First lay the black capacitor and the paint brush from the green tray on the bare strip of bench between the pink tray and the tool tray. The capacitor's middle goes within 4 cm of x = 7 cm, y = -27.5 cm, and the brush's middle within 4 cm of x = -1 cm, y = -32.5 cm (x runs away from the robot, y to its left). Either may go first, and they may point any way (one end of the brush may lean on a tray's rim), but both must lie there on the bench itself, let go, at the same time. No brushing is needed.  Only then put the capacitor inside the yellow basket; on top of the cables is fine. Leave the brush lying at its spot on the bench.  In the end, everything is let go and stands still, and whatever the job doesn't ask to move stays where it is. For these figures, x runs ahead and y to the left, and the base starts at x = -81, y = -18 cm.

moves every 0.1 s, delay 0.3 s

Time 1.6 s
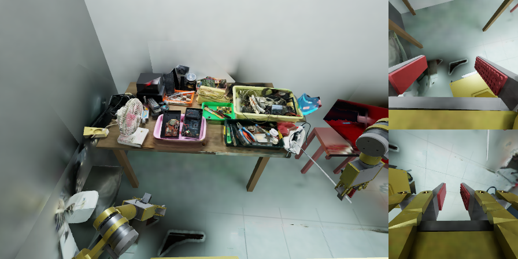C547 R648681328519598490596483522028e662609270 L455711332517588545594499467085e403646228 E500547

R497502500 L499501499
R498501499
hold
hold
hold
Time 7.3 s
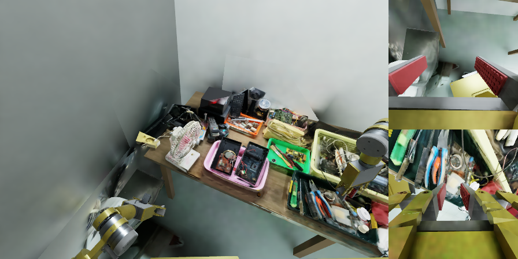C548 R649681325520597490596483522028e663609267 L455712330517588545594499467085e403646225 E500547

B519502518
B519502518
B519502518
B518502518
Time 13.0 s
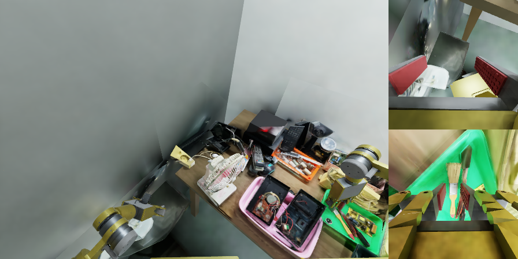C547 R654707324520597488597483518028e667601268 L455709331517588545594499467085e403644226 E500547

R502502500
R501502500
hold
R500502500
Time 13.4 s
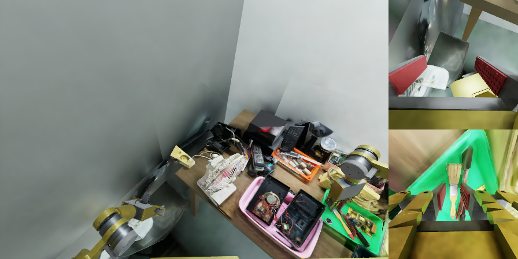C547 R654708325519597488597483518028e667599269 L455709331517588545594499467085e403644226 E500547

R500503500e503492503
R500503500e504490504
R502501500
R500501500
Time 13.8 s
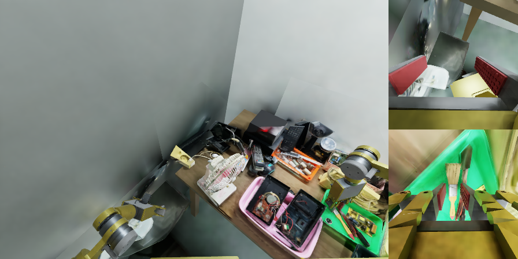C547 R654709325519597488597483518029e667598270 L455709331517588545594499467085e403644226 E500547

R500502500
R500503500
R500502500e502495502
R500502500e502494502
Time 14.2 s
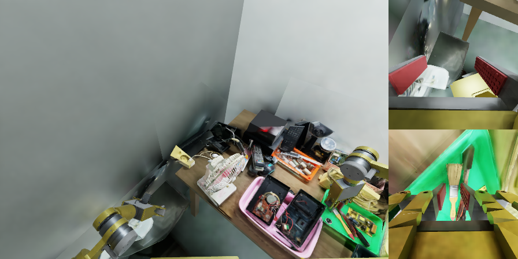C547 R655710325519597488597483518029e668597271 L455709331517588545594499467085e403644226 E500547

R501502500
hold
hold
hold
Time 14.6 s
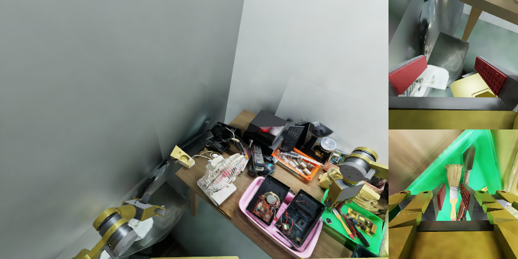C547 R654711325519597488597483519029e668596272 L455709331517588545594499467085e403644226 E500547

R500499500
R499498500
hold
R499499499499501505500
R497499499499501510500
R499500500499502510500
R500501500499502508500
R500501500500501504480e503492502
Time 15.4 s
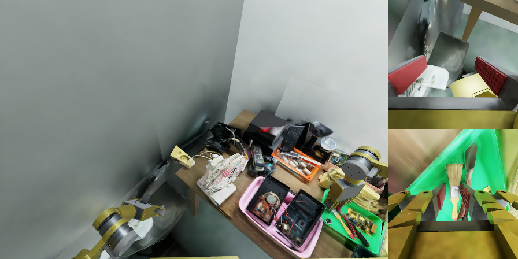C547 R653710325511599487598491518029e669594271 L455709331517588545594499467085e403644226 E500547

R501500500500500501480e502493503
R501499500500500499487
R500500501500500500488
R500500500500500500488
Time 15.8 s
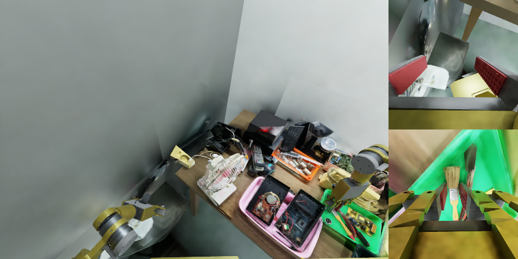C547 R653711324504599486599498517022e671592271 L455709331517588545594499467085e403644226 E500547

hold
hold
hold
hold
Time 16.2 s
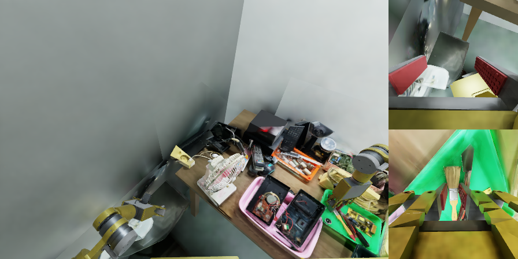C547 R654711325505599486599497516022e671591271 L455709331517588545594499467085e403644226 E500547

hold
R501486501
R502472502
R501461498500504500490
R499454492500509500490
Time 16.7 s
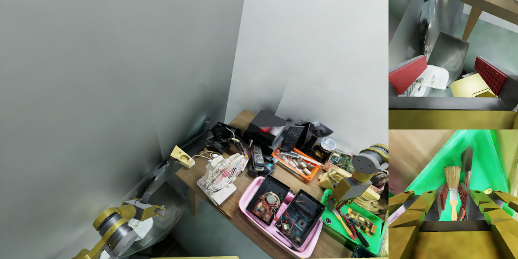C547 R654710324505599486599498516022e671590271 L455709331517588545594499467085e403644226 E500547

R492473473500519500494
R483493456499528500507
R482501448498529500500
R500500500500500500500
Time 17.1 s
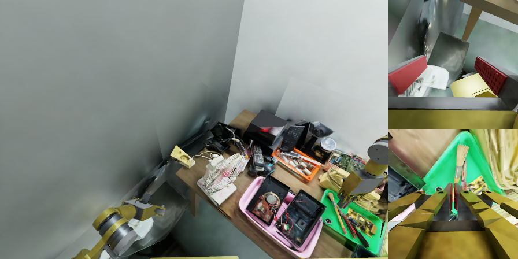C547 R651693320502599487600498498005e676580267 L455709331517588545594499467085e403644227 E500547

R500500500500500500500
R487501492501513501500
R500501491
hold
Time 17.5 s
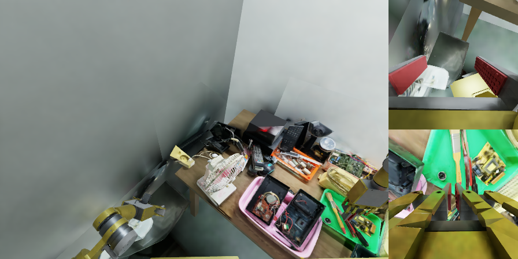C547 R648693311498599485598499480006e680574262 L455709331516588545594499467085e403644226 E500547

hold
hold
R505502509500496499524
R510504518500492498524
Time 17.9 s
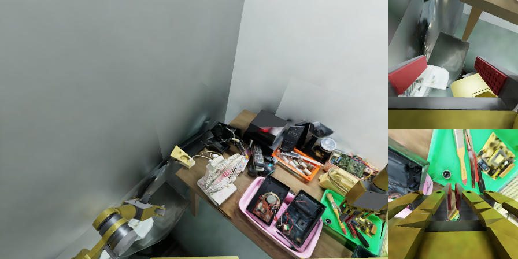C547 R646693308497599485596499474006e680573261 L455709331517588545594499467085e403644226 E500547

R513505529500489497516
R517506535500487495500
R512508530500489496500
R508510524500492498500
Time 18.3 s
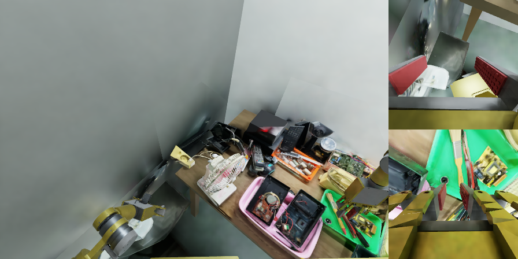C547 R650694314501599485598496482028e678578264 L455709331517588545594499467085e403644226 E500547

R504512516500496499500
R500513509
R499508504
R499502501
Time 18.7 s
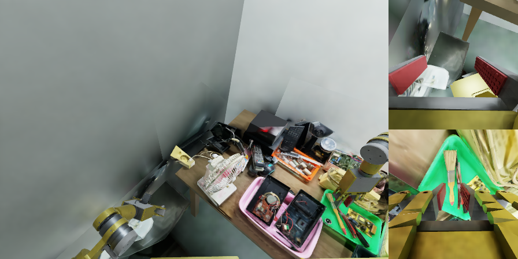C547 R656698325508599485600491497029e673586271 L455709331517588545594499467085e403644226 E500547

hold
hold
R500501500501500502500
R500502501502500504500
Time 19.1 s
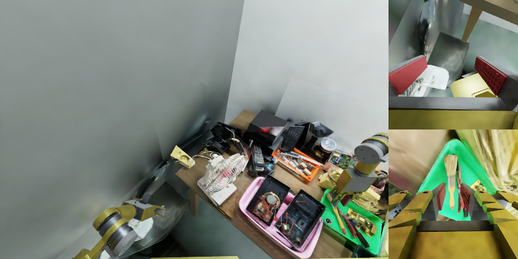C547 R655701327509598485600491497029e671588272 L455709331517588545594499467085e403644226 E500547

R501502500502501504500
R500502501502501504500
R501502501502500504500
hold
R501502500501500502500
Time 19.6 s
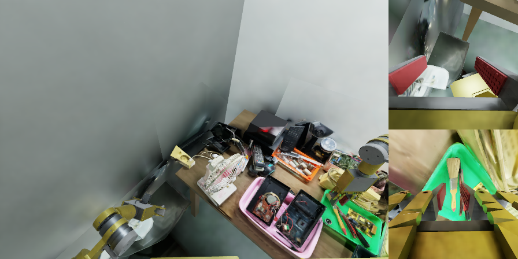C547 R654702328503599488600497497029e673588271 L455709331517588545594499467085e403644226 E500547

R499502501502500503500
R500502501502500503500e505490498
R501502501502500504500e504490499
R502501501502500504500
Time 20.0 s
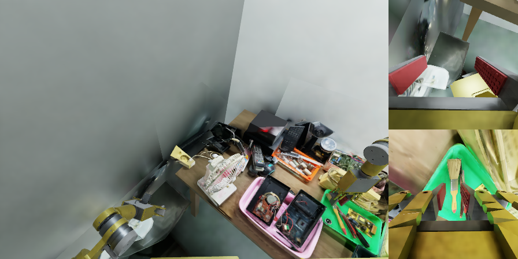C547 R655702328500599490600500498029e674587269 L455709331517588545594499467085e403644226 E500547

R501502501502501503500
R501502501
R501502501501500502500
R500502502501500503500
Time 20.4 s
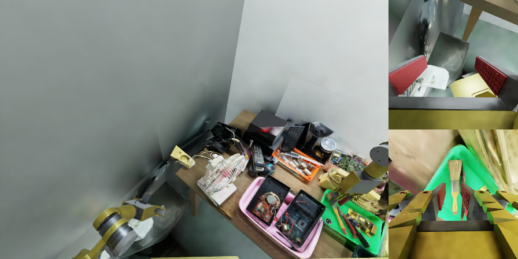C547 R654703328494600493600506497029e675584268 L455709331517588545594499467085e403644226 E500547

R500502502
R500502502502500502500
R500502501e503493499
R501502500e501495502
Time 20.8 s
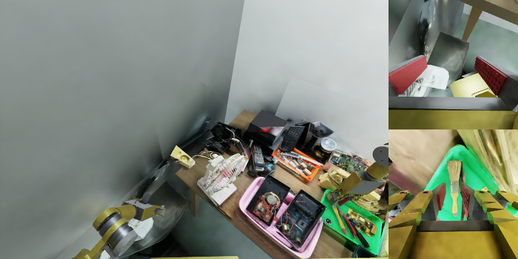C547 R655704328492599493600508497029e675584267 L455709331517588545594499467085e403644226 E500547

R501501501
R500502501
R500502501
R499502501
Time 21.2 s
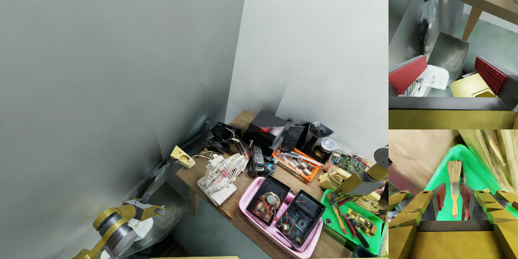C547 R655705329490599494599510497029e676583267 L455709331517588545594499467085e403644226 E500547

R499502501
R500502500
R500502501
R500502501
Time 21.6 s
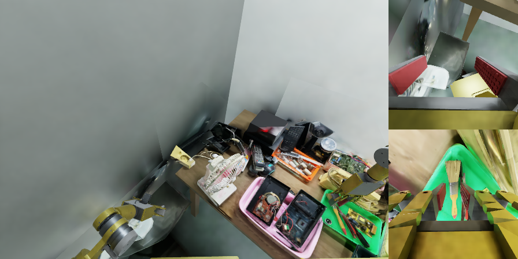C547 R655706329490599494599510497029e676583267 L455709331517588545594499467085e403644226 E500547

R500502501
R500502500
R500502500e501496503
R500502501e500496503
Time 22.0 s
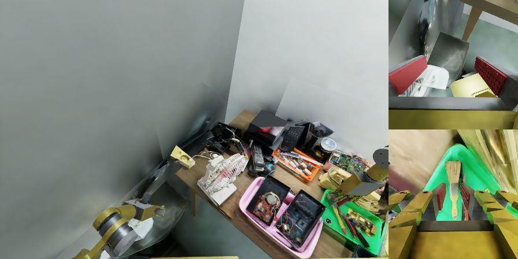C547 R655707329490599495599510497029e675583268 L455709331517588545594499467085e403644226 E500547

R500502501
R500502501
R500502501
hold
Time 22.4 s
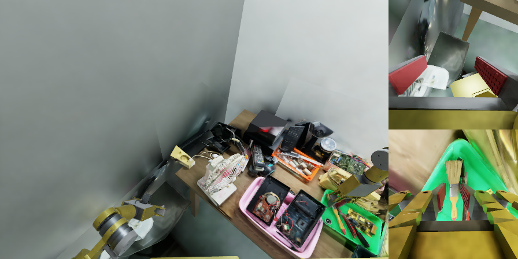C547 R655708328490599494599510497029e675583268 L455709331517588545594499467085e403644226 E500547

R500502500
R500502501
R500501501
R499501501
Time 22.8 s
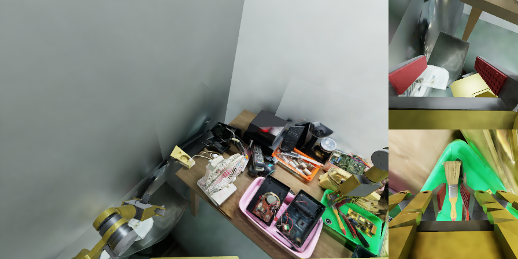C547 R655709329490599495599510497029e675584268 L455709331517588545594499467085e403644226 E500547

R500502500
R500502501
R500502501
R499502501
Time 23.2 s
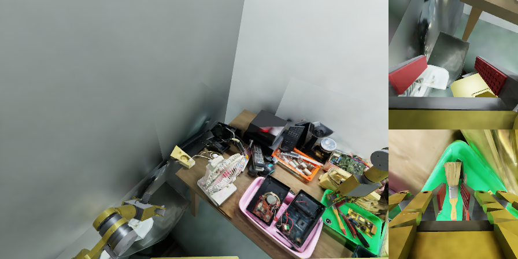C547 R655709329490599495599510497029e675584268 L455709331517588545594499467085e403644226 E500547

R500500500
R500500500
R500500500
R500498500
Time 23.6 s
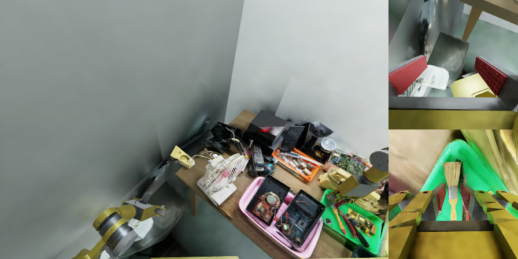C547 R655710329490599495599510497029e675584269 L455709331517588545594499467085e403644226 E500547

R500498501
R500498501
R500498501
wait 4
R500499499
R500499498
R500499498
R500499499
R500500498
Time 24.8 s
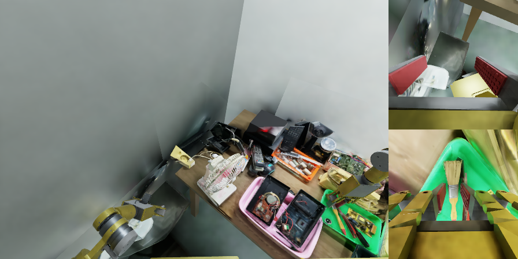C547 R655709328490599495599510497029e675584268 L455709331517588545594499467085e403644226 E500547

R499500498
R499500498
R500500498
R500500498
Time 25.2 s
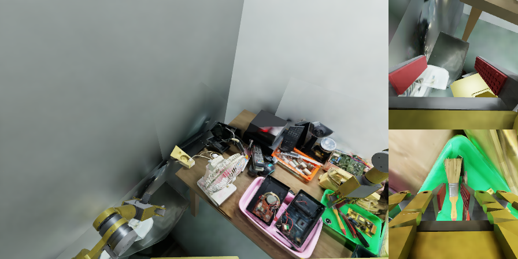C547 R654709328490599495599510497029e676583268 L455709331517588545594499467085e403644226 E500547

hold
R500501499
R500502500
R500502500
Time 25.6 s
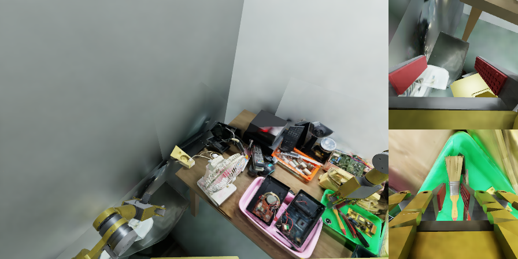C547 R654709327490599495599510497029e676583267 L455709331517588545594499467085e403644226 E500547

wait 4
R500501500
R500502500
R500501500499500500480
R500501500499500500480
R499501501500500500488
R500500500500500500489
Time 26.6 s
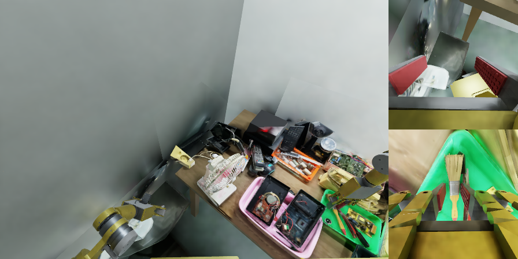C547 R655710327490599495599510497021e676583267 L455709331517588545594499467085e403644226 E500547

R500500500500500500489
R500500500500500500489
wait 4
R500498499
R500496499
R500495499
R500494498
R501497498
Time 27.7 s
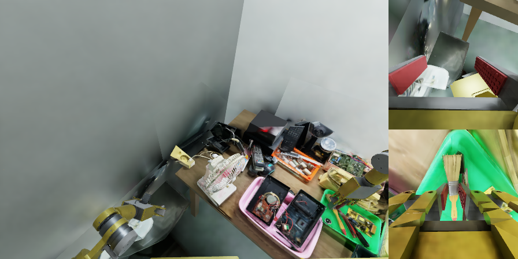C547 R654709327490599494599510497021e676583267 L455709331517588545594499467085e403644226 E500547

hold
hold
hold
R500486501500502499490
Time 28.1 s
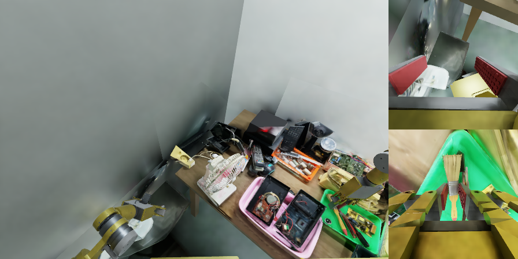C547 R654708326490599494599510497021e677581267 L455709331517588545594499467085e403644226 E500547

R500471501500504499490
R499466494499508498490
R497465488498511497490
R491480474497513497490
R486495461496516497490
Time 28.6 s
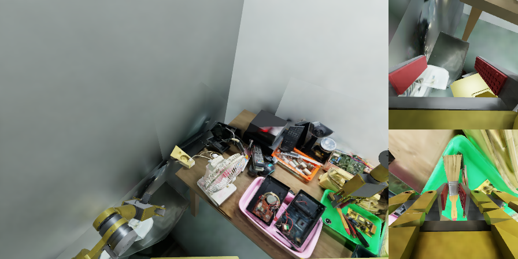C547 R653698324491599494599508489021e679575265 L455709331517588545594499467085e403644226 E500547

R485500455495516498490
R485501456495515498490
R484503456494514498490
R482505457493514499490
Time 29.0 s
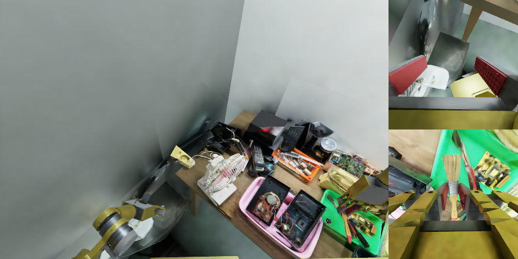C547 R648693313493599491595504468021e681566262 L455709331517588545594499467085e403644226 E500547

R480508459491513501490
R478511460491511503490
R480518469496509500490
R485524474500506497490
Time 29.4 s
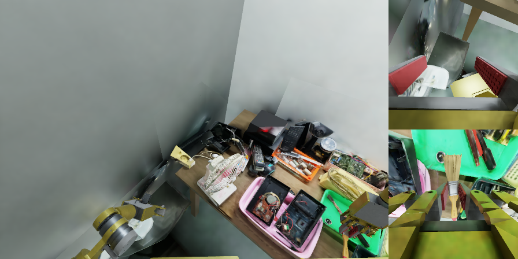C547 R641694295492598484585498447021e682561260 L455709331517588545594499467085e403644226 E500547

R490525483503502496490
R496523493505500495490
R498519496503499498490e499519494
R499515497
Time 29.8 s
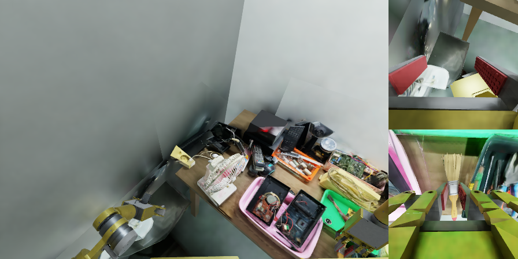C547 R635703283492598481577494437021e682565260 L455709331517588545594499467085e403644226 E500547

R499508499500500500514
R499502499500500500512
R500501499500500500510
hold
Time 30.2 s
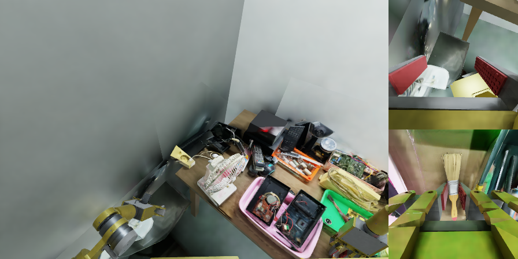C547 R633710282494599485578495437021e682572258 L455709331517588545594499467085e403644226 E500547

hold
hold
hold
hold
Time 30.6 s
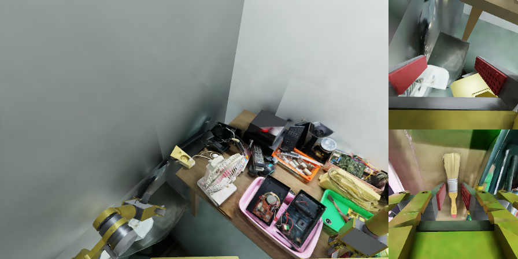C547 R633710281495599485578494437030e682571259 L455709331517588545594499467085e403644226 E500547

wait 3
R500487503496500503500
R501473506493501506500
R504465522497502504519
R507463531499502501519
R505467539502503499513
R502471546505504497500
R496480548505503497500
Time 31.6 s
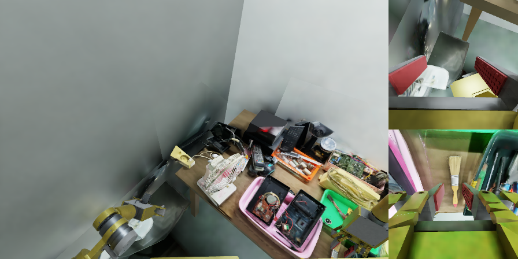C547 R634697287488597477577494437046e682567260 L455709331517588545594499467085e403644226 E500547

R490488551506503497500
R484494551506503497500
R481498551505503498500
R479499551505503499500
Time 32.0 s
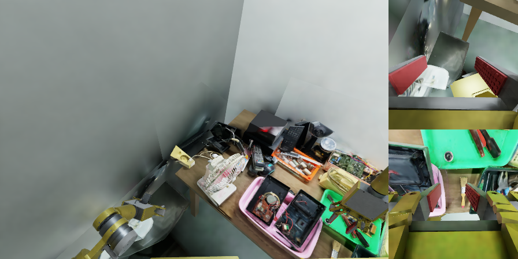C547 R634688307493598484573495432048e680572264 L455709331517588545594499467085e403644226 E500547

R478500551505503498500
R480500550505503497500
R479499550505502498500
R482499543504502498500
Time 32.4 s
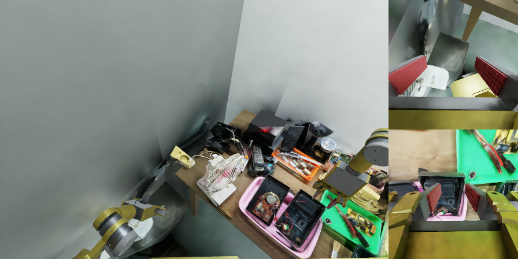C547 R627687329496600492569497427048e672585274 L455709331517588545594499467085e403644226 E500547

R485499537504502498500e476517520
R490500523503501499500e483514511
R493500512
R497500505
